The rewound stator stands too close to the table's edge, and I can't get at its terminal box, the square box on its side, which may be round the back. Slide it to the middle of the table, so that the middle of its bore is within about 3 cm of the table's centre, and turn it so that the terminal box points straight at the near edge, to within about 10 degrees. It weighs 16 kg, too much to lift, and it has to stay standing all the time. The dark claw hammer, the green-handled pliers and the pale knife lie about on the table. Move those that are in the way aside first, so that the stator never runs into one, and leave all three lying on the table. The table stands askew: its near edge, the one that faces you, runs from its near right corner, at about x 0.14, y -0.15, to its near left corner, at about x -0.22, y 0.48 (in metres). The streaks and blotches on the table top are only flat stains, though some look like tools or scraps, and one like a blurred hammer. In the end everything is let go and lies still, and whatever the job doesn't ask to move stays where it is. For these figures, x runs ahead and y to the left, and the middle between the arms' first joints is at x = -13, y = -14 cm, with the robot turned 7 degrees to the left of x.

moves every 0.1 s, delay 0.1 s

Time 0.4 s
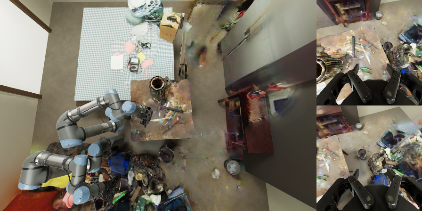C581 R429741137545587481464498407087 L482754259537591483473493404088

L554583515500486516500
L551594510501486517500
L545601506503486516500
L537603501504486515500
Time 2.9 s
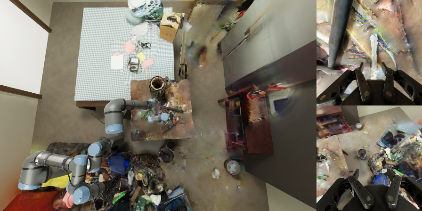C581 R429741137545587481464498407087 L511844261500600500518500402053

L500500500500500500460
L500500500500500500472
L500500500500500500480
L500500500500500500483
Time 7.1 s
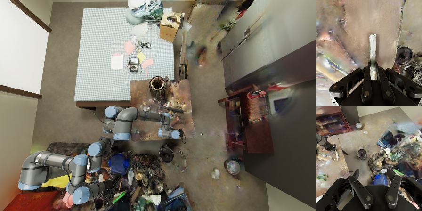C581 R429741137545587481464498407087 L535844222500600500508500400022

L500500500500500500518
L500500500500500500505
hold
hold
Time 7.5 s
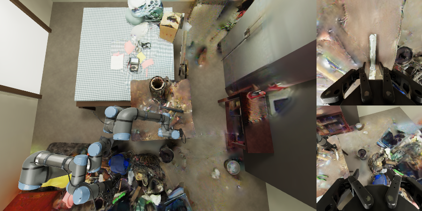C581 R429741137545587481464498407087 L534844222500600500508500400044

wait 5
L500494500500500500535
L500488500500500500535
L500483500500500500534
L501481500500500500521
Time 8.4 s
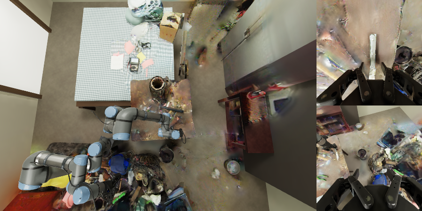C581 R429741137545587481464498407087 L534842222500600500508500400065

L501482500500500500508
L501481500
L501482500
L501482500
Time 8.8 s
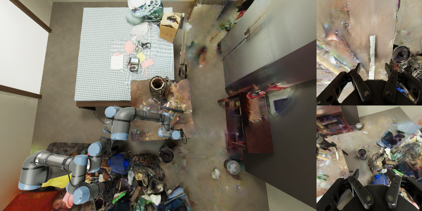C581 R429741137545587481464498407087 L534836222499600500508500400079

L501489500
L501494500
L501498500
L501498500
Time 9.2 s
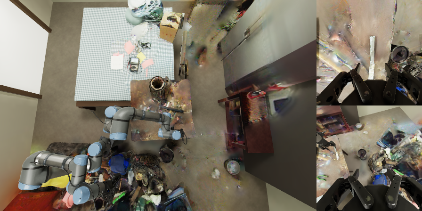C581 R429741137545587481464498407087 L534833222500600500508500400079

hold
L500499506
L500499521500502500500
L500500543500505500500
L498500563500508500500
L494500578500509500500
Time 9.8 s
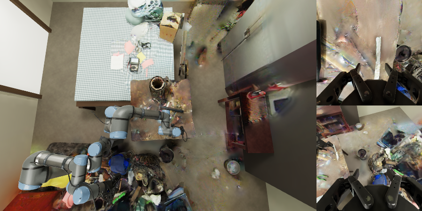C581 R429741137545587481464498407087 L535832232500600500504500400079

L489500587500510500500
L483501591500510500500
L478502590500511500500
L473502584500511500500
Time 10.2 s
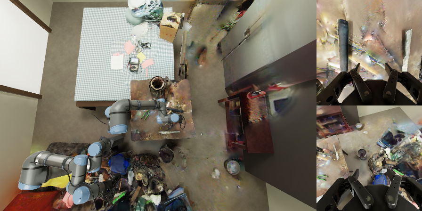C581 R429741137545587481464498407087 L530832263500600500491500400079

L472502575500510500500
L473501562500508500500
L478502546500506500500
L485501528500504500500
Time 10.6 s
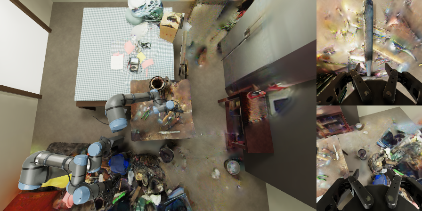C581 R429741137545587481464498407087 L521833289500600500479500402079

L493501512
L498500503
hold
hold
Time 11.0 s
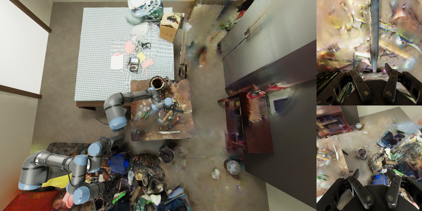C581 R429741137545587481464498407087 L518833294500600500477500403079

hold
L497506498
L495511496500499500500
L494514494500498500500
L496516495
L498517497
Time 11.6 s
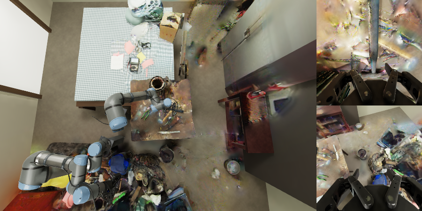C581 R429741137545587481464498407087 L517836293500600500478500402079

L500518499
L500518499
L500517499
L499512499
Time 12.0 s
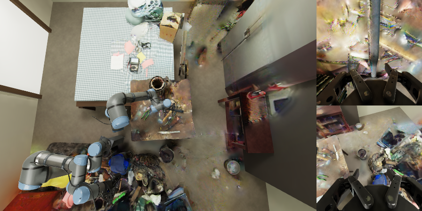C581 R429741137545587481464498407087 L517842293500600500479500402079

L500506499499500500460
L500502499499500500460
L500502499500500500460
L499502500500500500460
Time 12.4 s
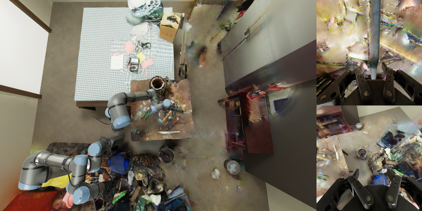C581 R429741137545587481464498407087 L517844293500600500479500402054

L499502500500500500460
L500501499500500500462
L500500500500500501470
L500500500500500501470
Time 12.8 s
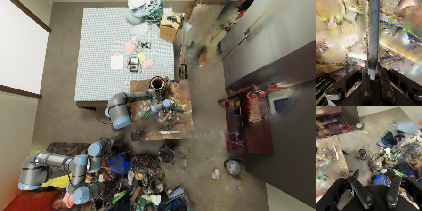C581 R429741137545587481464498407087 L517844293500600500479500402030

L500500500500500500470
hold
hold
hold
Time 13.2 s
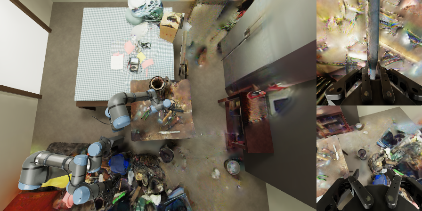C581 R429741137545587481464498407087 L517844293500600500479500402030

hold
L500494500
L500488500
L500483500
L502481500
L501481500
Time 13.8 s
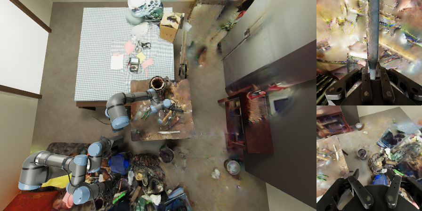C581 R429741137545587481464498407087 L516841293500600500479500402030

L502481500
L501481500
L502482501
L501487500
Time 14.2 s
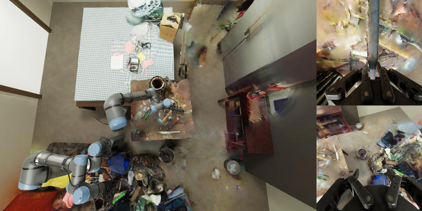C581 R429741137545587481464498407087 L516835293500600500479500402030

L501493500
L501497500
L501498500
L501498500
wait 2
L499500492
L494502471500498500490
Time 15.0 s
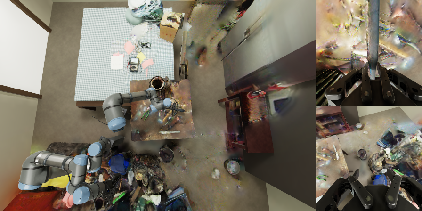C581 R429741137545587481464498407087 L517833293500600500479500402030

L485505444500495500490
L475507422500492500490
L466508412500491500490
L460509412500490500490
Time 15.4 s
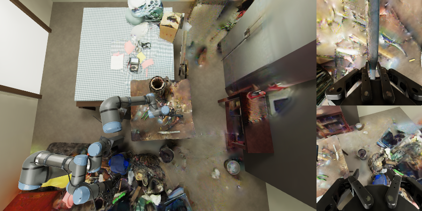C581 R429741137545587481464498407087 L510834272500600500486500401030

L457509421500491500490
L461507438500492500490
L473504461500496500490
L488502483
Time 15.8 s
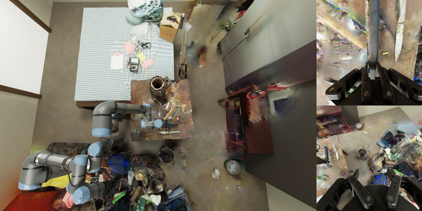C581 R429741137545587481464498407087 L496837245500600500496500400030

L497501496
hold
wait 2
L500507500
L500513500
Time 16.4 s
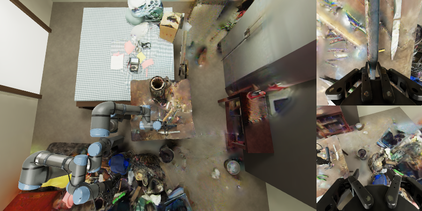C581 R429741137545587481464498407087 L494837242500600500497500400030

L499517500
L499517500
L499513500
L500508500500500501525
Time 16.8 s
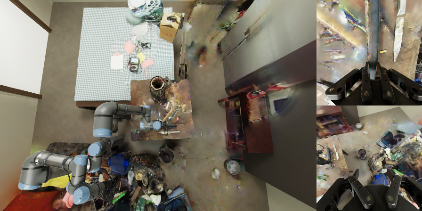C581 R429741137545587481464498407087 L494843242500600500497500400030

L500503500500500500525
L500501500500500500525
L500501500500500500518
L499501500500500501505
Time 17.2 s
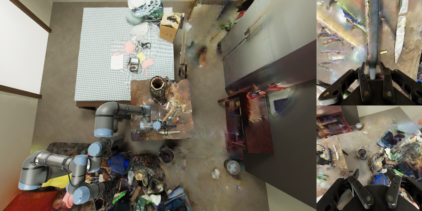C581 R429741137545587481464498407087 L494844242500600500497500400053

hold
hold
hold
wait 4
L500494500500500500532
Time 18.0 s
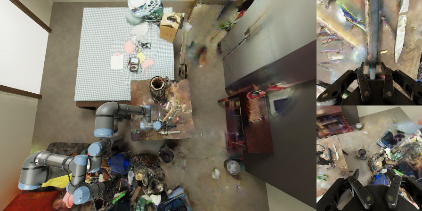C581 R429741137545587481464498407087 L494844242500600500497500400056

L500488500500500500532
L501482500500500499532
L501482500500500499519
L501482500500500500506
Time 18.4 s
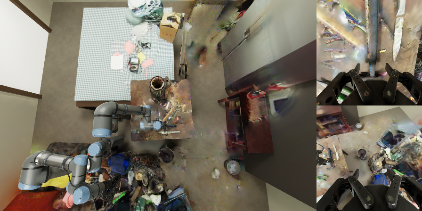C581 R429741137545587481464498407087 L494840242500600500497500400085

L500482500
L500482500
L500483500
L501490500
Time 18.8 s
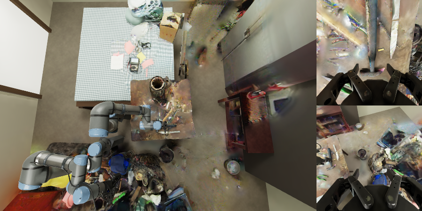C581 R429741137545587481464498407087 L494834242499600500497500400088

L501495500
hold
hold
L497499506500496499500
L490497520500487499500
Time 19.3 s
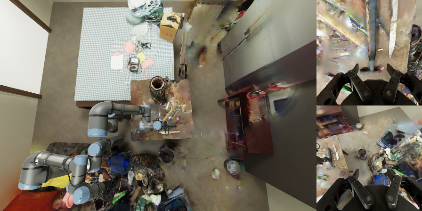C581 R429741137545587481464498407087 L494832242499600500497500400088

L479496538500475499500
L468495552500464500500
L458497558500456500500
L451500558500453500500
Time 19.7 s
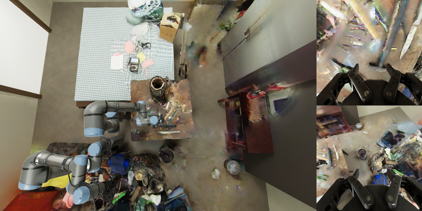C581 R429741137545587481464498407087 L485831256500600500530500405088

L449503551500453500500
L453505541500458500500
L462505529500466500500
L475505517500478500500
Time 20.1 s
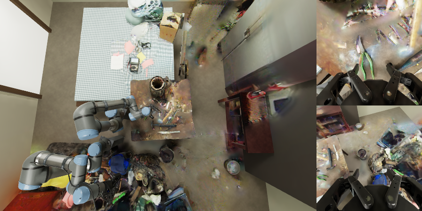C581 R429741137545587481464498407087 L468832274500600500577500436088

L489502507500490500500
L497501502
hold
hold
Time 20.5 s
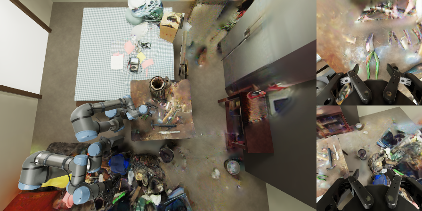C581 R429741137545587481464498407087 L464833277500600500585500447088

hold
L500506499
L499512498
L499516497
L499516497
L499517497
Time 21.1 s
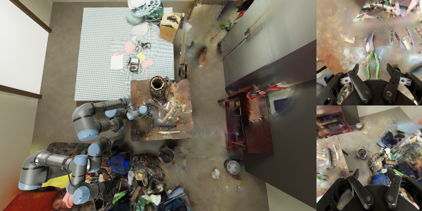C581 R429741137545587481464498407087 L463837277500600500585500447088

L499517497
L499517497
L499514497500499500500
L499509498500499500460
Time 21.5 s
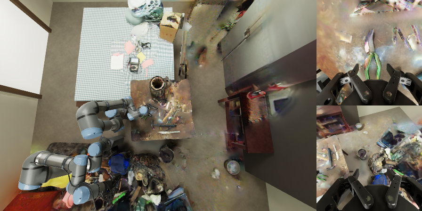C581 R429741137545587481464498407087 L463843276500600500585500448088

L499503498500499500460
L499501499500500500460
L499501499500500500460
L500500499500500500460
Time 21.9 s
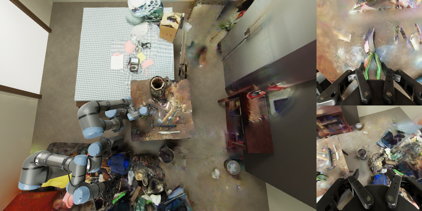C581 R429741137545587481464498407087 L463844275500600500586500448060

L500500499500500500460
L500500499500500500460
L500500500
L500500500
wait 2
L500494500
L500488500
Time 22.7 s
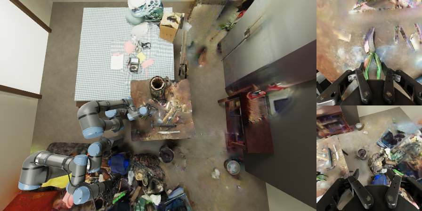C581 R429741137545587481464498407087 L463844275500600500586500448060

L500483500
L501483500
L501483500
L501483501
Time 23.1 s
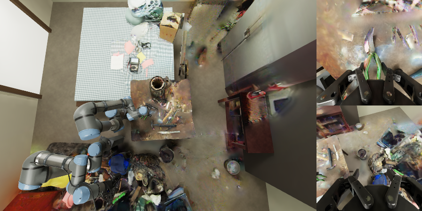C581 R429741137545587481464498407087 L463839275500600500586500448060

L501483501
L501484501
L501490501
L501495500
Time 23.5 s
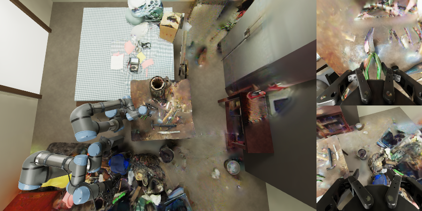C581 R429741137545587481464498407087 L463833275500600500586500448060

hold
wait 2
L499501508500499500490
L494504527500495500490
L487507550500490500490
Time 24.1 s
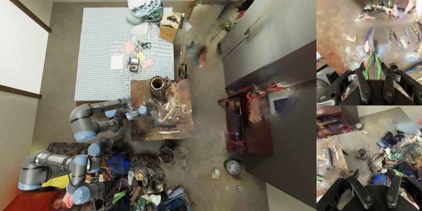C581 R429741137545587481464498407087 L463833277500600500586500449060

L478510564500486500490
L472511565500485500490
L471510556500486500490
L479506537500490500490
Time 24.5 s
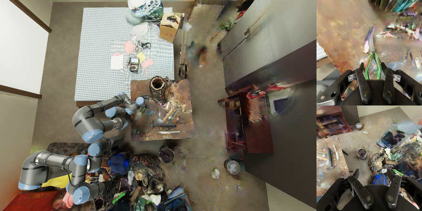C581 R429741137545587481464498407087 L455836298500600500593500464060

L490503517500495500490
L497501504
hold
hold
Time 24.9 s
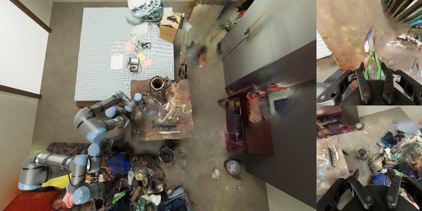C581 R429741137545587481464498407087 L451837305500600500595500470060

hold
L500506500
L500512500
L500517500
L499516500
L499513500
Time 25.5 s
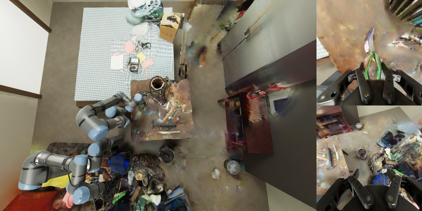C581 R429741137545587481464498407087 L451842305500600500595500470060

L500507500500500500524
L500502500500500500524
L500500500500500500524
L500500499500500500518
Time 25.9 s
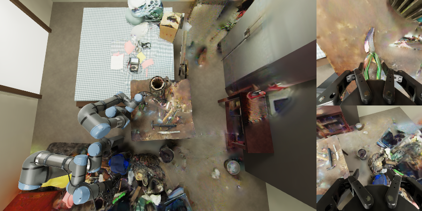C581 R429741137545587481464498407087 L451844305500600500596500470072

hold
hold
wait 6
L500494500500500500505
L500488500500500500505
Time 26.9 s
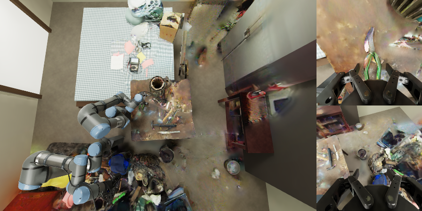C581 R429741137545587481464498407087 L451844305500600500596500470083

L500483501500500500505
L501483501
L501483501
L501483501
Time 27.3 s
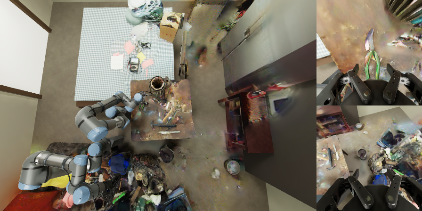C581 R429741137545587481464498407087 L451839305500600500595500470088

L500483501
L500483501
L500489501
L500495501
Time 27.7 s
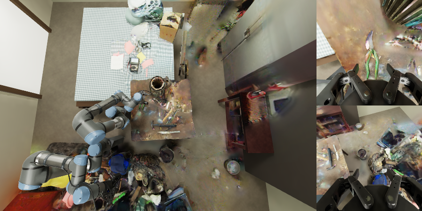C581 R429741137545587481464498407087 L451833305500600500595500470088

hold
hold
R506501502 L501499504500503500490
R511502503500499501500 L502499507501506500490
R516503504 L502499509501508500490
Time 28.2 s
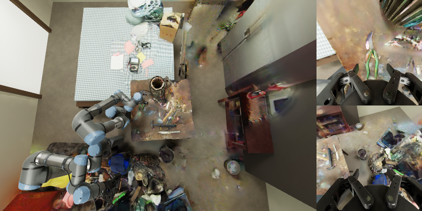C581 R429741137545587481464498407087 L451832306500600500595500468083

R516503504500498501500 L502499510501508499500
R516503505500498501500 L502499510501507499500
R513502504 L502499508501506499500
R513502505500498500500 L502499507502505500485
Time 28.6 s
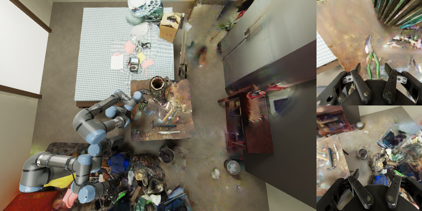C581 R435743138544588482466497406087 L452832309501600501591500459078

R513502505500498500500 L502499508502505499485
R515503506501498501500 L502499509502505499485
R515503507501498501500 L502499509501505499500
R516503507500498501500 L501500509501504499500
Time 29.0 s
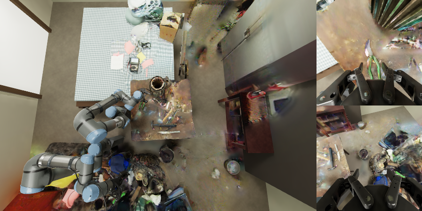C581 R440744140544588483468498405087 L452831312502600504588500453063

R515503507 L502499510502504499500
R515503506500498501500 L502499509502505499500
R514502505 L501500507502505499500
R514502506501498501500 L501499508502504499485
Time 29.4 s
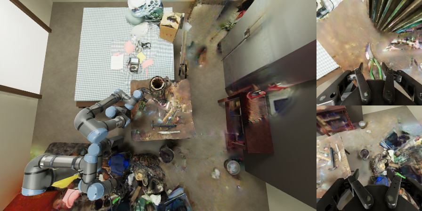C581 R445745142543589484470497405087 L453831315503600506586500448063

R514503507500498501500 L501499509502503499485
R514503509 L501499509502504499485
R514503509500498501500 L502499510502504498500
R514503508 L502499509502504498500
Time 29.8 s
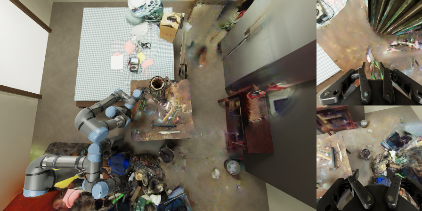C581 R450746145542590485472497404087 L453831318505600508583500444048

R515504508500498501500 L501500509502504498500
R514503509 L501500509502504499500
R513502508500498501500 L501500508502504499500
R512503509 L501500507502504499485
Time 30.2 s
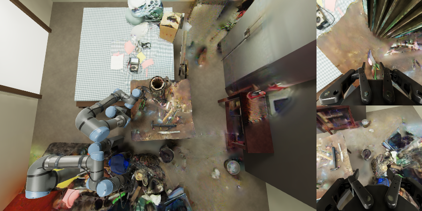C581 R455748148541590486474497403087 L454830322508599510580500440048

R512504509501498501500 L501499509502504498485
R513504511501498501500 L501500508502503498486
R513503510500497501500 L501499509502503498500
R513503511 L501500508502504498500
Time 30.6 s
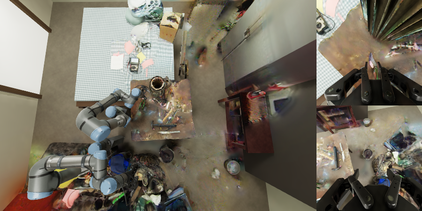C581 R459749151540591488477497403087 L454830325510599513577500436033

R513503510500498500500 L501500509502504498500
R513504510501498501500 L501500508502504498500
R512503509 L501500508502503498500
R511503510 L501500508502503498485
